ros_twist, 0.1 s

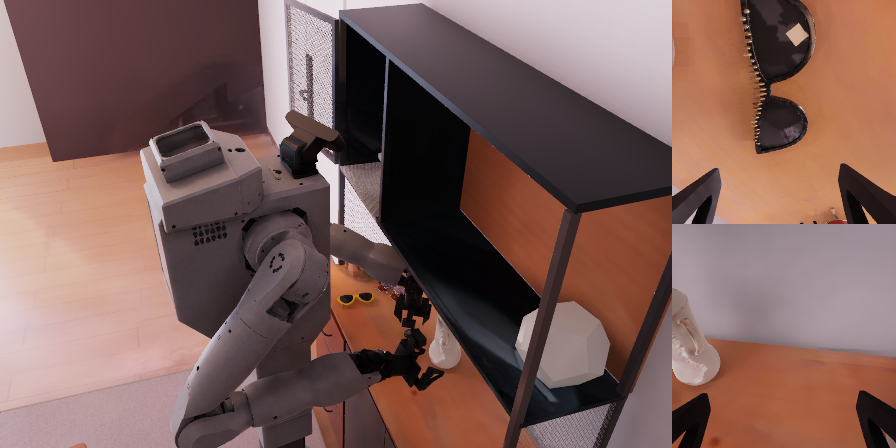R 366 -238 303, 93 2 -36, 2 -100 0, 89. L 534 114 87, 7 7 -99, -77 64 -1, 73. Base. Head 17 58. Camera -331 -1142 1521, 34 75 -56, 91 -42 0

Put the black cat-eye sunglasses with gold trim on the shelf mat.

right_twist: {linear: {x: 0.000, y: 0.000, z: 0.000}, angular: {x: 0.00, y: 0.00, z: 0.00}}
right_gripper: {position: 0.089}
left_twist: {linear: {x: 0.016, y: 0.009, z: -0.028}, angular: {x: 0.00, y: 0.00, z: 0.00}}
left_gripper: {position: 0.074}
cmd_vel: {linear: {x: 0.000, y: 0.000}, angular: {z: 0.00}}
head: {pan: 0.00, tilt: 0.00}
